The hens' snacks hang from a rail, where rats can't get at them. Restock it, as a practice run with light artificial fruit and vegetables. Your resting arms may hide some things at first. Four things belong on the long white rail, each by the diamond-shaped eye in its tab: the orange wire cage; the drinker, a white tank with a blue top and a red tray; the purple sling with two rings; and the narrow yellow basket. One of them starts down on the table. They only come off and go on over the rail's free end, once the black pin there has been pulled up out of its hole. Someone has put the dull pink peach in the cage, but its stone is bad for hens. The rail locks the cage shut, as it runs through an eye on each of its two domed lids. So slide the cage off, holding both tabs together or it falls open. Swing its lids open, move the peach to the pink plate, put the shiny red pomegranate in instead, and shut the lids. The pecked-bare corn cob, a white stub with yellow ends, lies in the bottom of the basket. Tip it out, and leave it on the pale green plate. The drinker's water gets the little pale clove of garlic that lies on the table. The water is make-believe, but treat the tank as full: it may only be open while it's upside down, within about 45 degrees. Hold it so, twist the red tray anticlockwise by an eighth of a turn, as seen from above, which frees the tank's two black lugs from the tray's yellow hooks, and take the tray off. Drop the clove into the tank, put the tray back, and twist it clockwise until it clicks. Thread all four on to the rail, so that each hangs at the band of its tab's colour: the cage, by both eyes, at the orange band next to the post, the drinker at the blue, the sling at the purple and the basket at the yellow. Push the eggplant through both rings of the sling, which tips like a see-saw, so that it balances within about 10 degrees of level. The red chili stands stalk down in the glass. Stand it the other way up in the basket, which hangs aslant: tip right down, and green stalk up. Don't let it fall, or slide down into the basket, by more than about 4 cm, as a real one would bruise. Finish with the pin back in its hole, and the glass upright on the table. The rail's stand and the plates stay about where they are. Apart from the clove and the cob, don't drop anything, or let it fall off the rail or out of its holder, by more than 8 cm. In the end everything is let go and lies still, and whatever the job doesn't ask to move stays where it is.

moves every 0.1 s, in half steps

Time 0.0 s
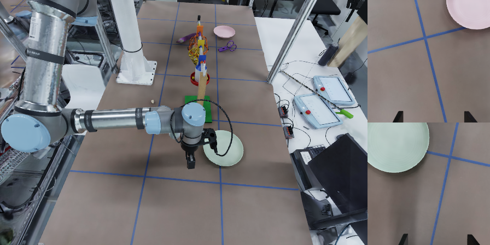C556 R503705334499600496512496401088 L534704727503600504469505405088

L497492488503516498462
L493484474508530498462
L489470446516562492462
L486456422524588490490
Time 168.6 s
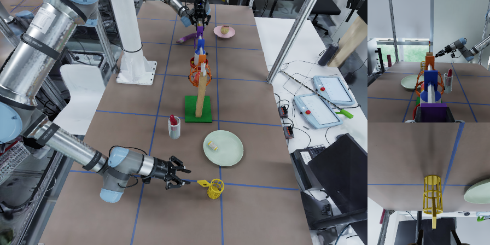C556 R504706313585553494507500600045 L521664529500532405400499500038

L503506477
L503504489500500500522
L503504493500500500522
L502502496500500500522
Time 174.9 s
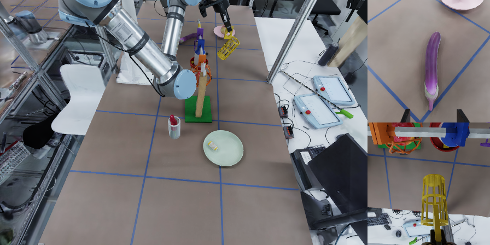C556 R557641488547588501498500600009 L482718628529593523562500422070

R475530742
R472536741
R470540740
R467542739
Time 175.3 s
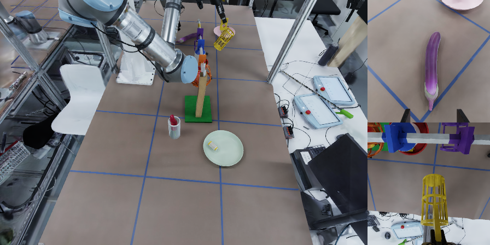C556 R554646520547588501498500600009 L482718628529593523562500421070

R467542739
R467542739
R464544739
R461544738
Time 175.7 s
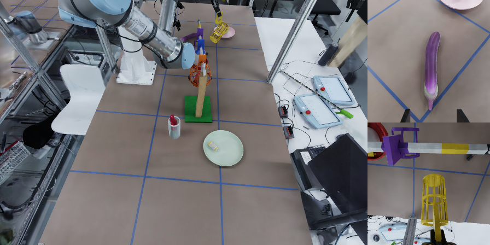C556 R550651549547588501498500600009 L482718628529593523562500421070

R447548733
R432550728
R406556716
R385560705
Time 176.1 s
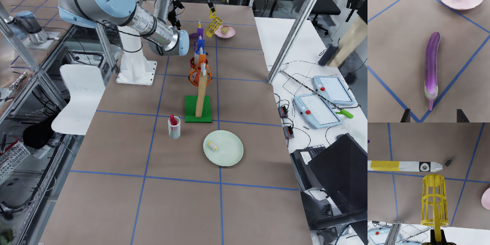C556 R543658576547588501498500600009 L482718628529593523562500421070

R366556634
R351554567
R378538503
R408526460
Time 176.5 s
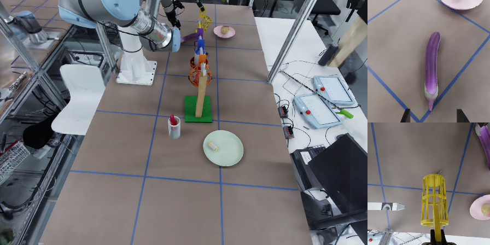C556 R527664588547588501498500600009 L482718628529593523562500421070

R444518454
R468510463
R484506477
R490504487
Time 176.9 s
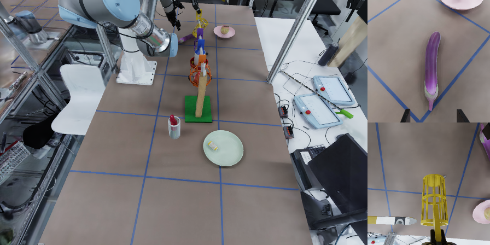C556 R522665583547588501498500600009 L482718628529593523562500421070

R494504494
R495504496
R496504498
hold
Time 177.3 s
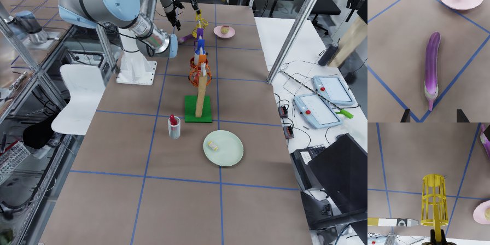C556 R522665582547588501498500600009 L482718628529593523562500421070

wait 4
R502498492
R501500483500502500491
R501500471
R502500461
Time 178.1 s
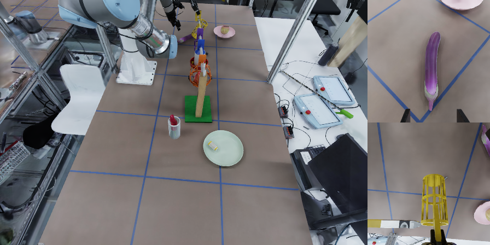C556 R521666581547588501498500600009 L482718628529593523562500421070

R503498454
R503498451
R503498440
R503498431
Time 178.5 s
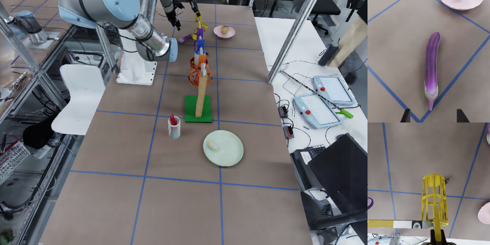C556 R521666575547588501499500600009 L482718628529593523562500421070

R503498407
R503498389
R504498383
R503498381
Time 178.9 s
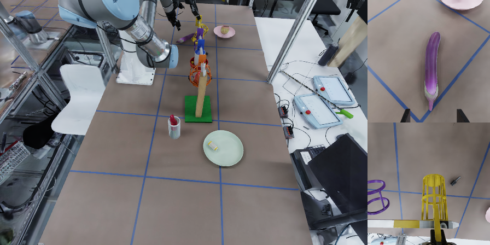C556 R522666563547588501499500600009 L482718628529593523562500421070

R503502405
R503504428
R503504454
R502504473
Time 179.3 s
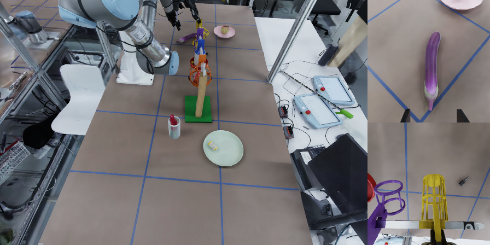C556 R522666554547588501499500600009 L482718628529593523562500421070

R501502486500500500526
R502500492500500500526
R502500496500500500526
R501500497500500500526
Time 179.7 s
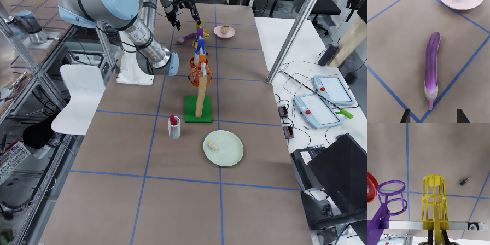C556 R522666553547588501499500600017 L482718628529593523562500421070

R502498499500500500518
hold
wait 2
L512520509
L523540519
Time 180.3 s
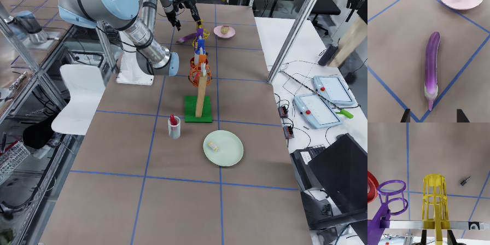C556 R522666552547588501499500600035 L482719628529593523562500421070

L541572534
L557600548
L566618556
L571630560
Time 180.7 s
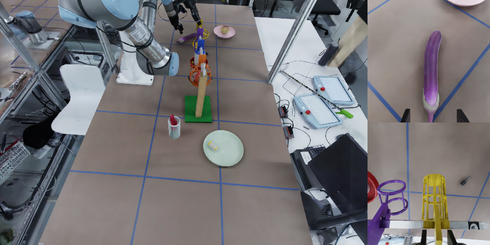C556 R522666552547588501499500600035 L488729633530593523562500421070

L564626555
L554620547
L541600536
L531582528
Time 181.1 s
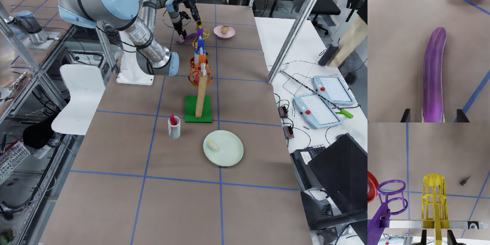C556 R522666552547588501499500600035 L495742638530593523562500421070

L523562519
L518550515
L511534510500498500460
L507522508500498500460
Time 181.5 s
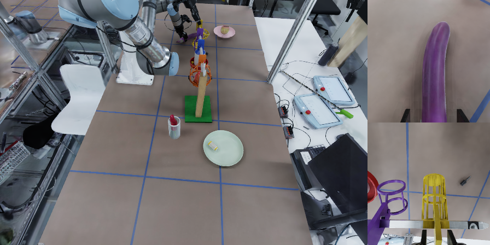C556 R522666552547588501499500600035 L497750640529593523562500421070

L505512504500498500460
L502506503
L501502502500500500460
L501500502500500500460
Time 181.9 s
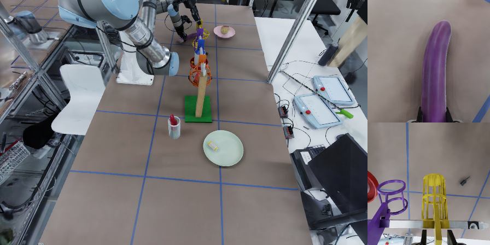C556 R522666552547588501499500600035 L498751640529593523562500422033

L501500502500500500467
L501500502500500500468
L501500502500500500468
R500476500 L501500502500500500468
R500450500
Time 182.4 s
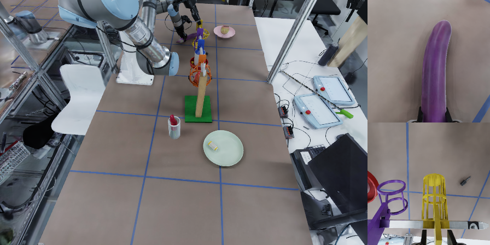C556 R522666552547588500499500600035 L498751640529593523562500422032

R499408491498494501500
R501370483497486502500
R500384449486458508525
R497408418477430516525
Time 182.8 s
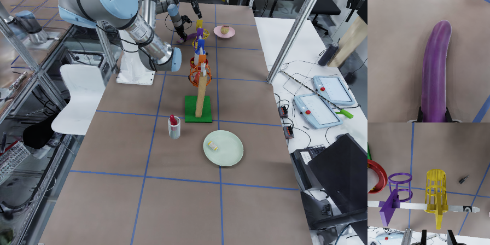C556 R522654550546589502492502600035 L498751640529593523562499422032

R494438389470406520525
R491460370465390523525
R491476358462382525513
R491482354460378527500
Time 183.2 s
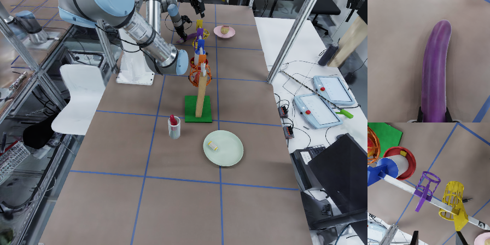C556 R521648536535594506451513586060 L498751640529593523562499422032

R490484352460376527500 L498472501
R491484349460374527500 L498444501
R487484347461376528500 L489394490
R486486345461376528500 L482352478
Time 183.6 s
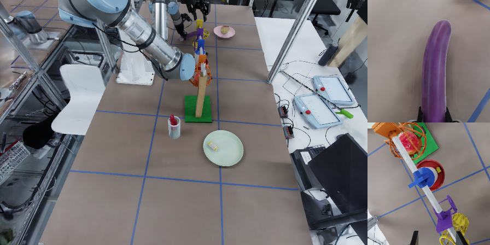C556 R520646518521598504413517547060 L498746640529593523562500422032

R460490333471404522500 L471322459495510499490
R435494322481430519500 L464304445489520497490
R408498313489458513500 L454308416481532495490
R389502305495478510500 L448318391473540493490
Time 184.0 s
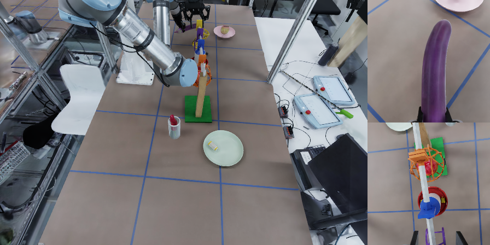C556 R513645497512599500402512514060 L494724634532593517557496418032

R382506300498488508500 L444350356467544492490
R382508296500494507500 L439378329464546491490
R391516292500496507500 L438408308462546490490
R398524288500498507500 L437430295461544489490
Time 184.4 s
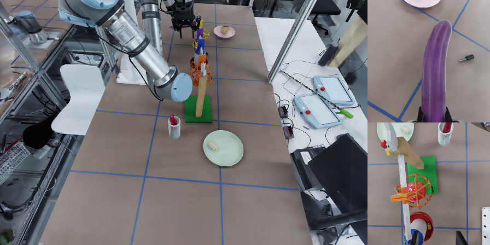C556 R499646473508600500401508510060 L487709614536593497540482410032

R415534285499498505500 L435444284461540489490
R429544281499498505500 L435452280459538490490
R443558282500498504500 L436456277459536490490
R453568283501498506500 L436458277459532490490
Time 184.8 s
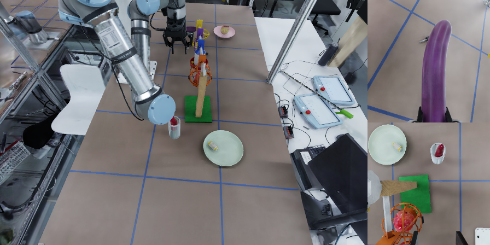C556 R491652447506600499401506509060 L479703588538589475524465410032

R461590292501498506500 L435462280459530490490
R465606299501498506500 L435462280459528490490
R470630315501498506500 L435462280465522493490
R472648325501498506500 L436462282473516493490
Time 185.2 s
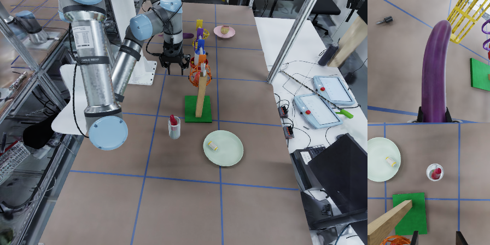C556 R487665423503600500400503508060 L472699561538582457512449415032

R475658342501498506500 L437464288482510497490
R476662356 L439464294489506497490
R480638381 L447470324495502499490
R481616406500500504500 L456474354
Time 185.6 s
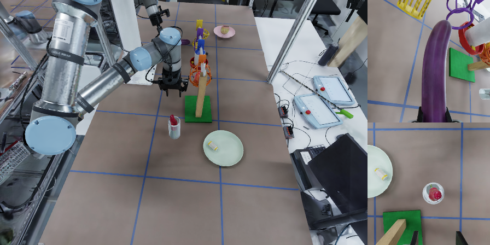C556 R485683406501600500400501507060 L465695537537579451509444417032

R486578438 L471482401
R491548461 L482488439
R495526480 L490494468
R497514488 L493496485
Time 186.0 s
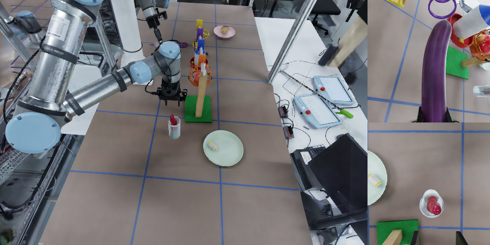C556 R483690400500600500400500508060 L462693527537579451509444418032

R499506494 L497498495
R498504497
hold
hold
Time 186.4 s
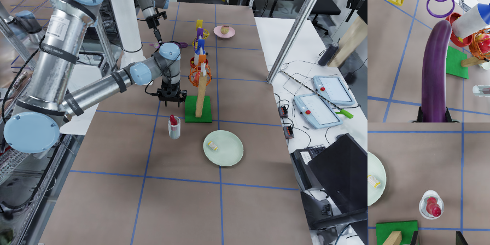C556 R483691399500600500400500508060 L462693527537579451509444418032

hold
hold
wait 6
L518498499
L534496498501498502490
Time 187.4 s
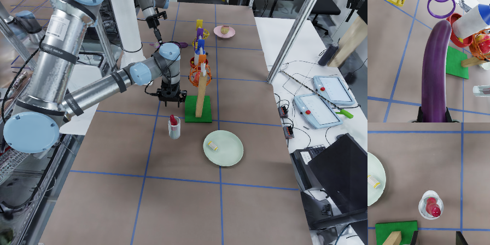C556 R483691399500600500400500508060 L462693527537579451509444418032

L553494499504498502490
L567496499508498502490
L575498501513498502490
L583500502515500502490
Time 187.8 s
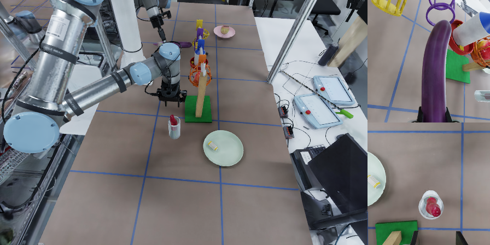C556 R483691399500600500400500508060 L470692527537580453510446416032

L585500502517500501490
L587500501519500500490
L587500501519500500490
L588500498519500500490
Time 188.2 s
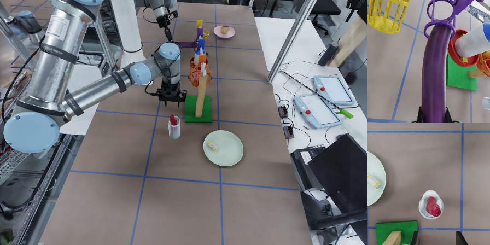C556 R483691399500600500400500508060 L479692527537583458510452413032

L588500498516500500490
L587500497514500501490
L587500497510500501490
L587500497507500500490
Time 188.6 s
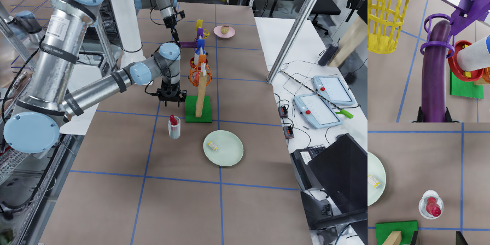C556 R483691399500600500400500508060 L490692527536586464510458410032

L588500496
L588498496
L584498496
L581500498
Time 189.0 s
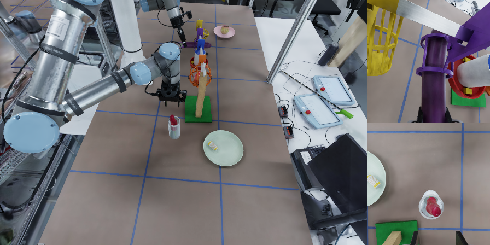C556 R483691399500600500400500508060 L501691527536586465510459409032

L558500500
L539500500
L522504498
L511508498
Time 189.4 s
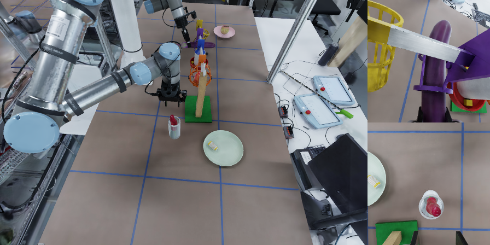C556 R483691399500600500400500508060 L506691527536586465510459409032

L506512499
L502514499
L503512501
L501510502
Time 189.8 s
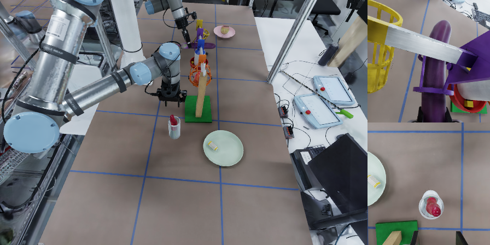C556 R483691399500600500400500508060 L507692526536586465510459410032

L501508502500500500533
L500506500500500500533
L500504500500500500533
L500504500500500500533
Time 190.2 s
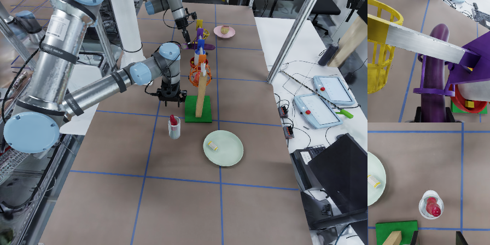C556 R483691399500600500400500508060 L507693526536586465510459410038

L500502500502500499527
L500502500502500499513
hold
hold
